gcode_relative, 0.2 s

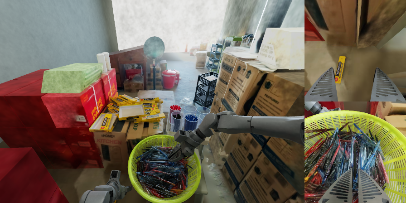R 492 -71 12, 1 56 -83, 100 -1 0, 14. L 428 231 -183, 50 0 -86, 0 -100 0, 119. Base. Camera 38 26 670, 86 1 -51, 0 -100 -1

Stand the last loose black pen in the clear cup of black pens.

T1 G91 G1 X-0.9 Y-1.0 Z-1.8 A-0.2 B0.2 C0.1 S13.4
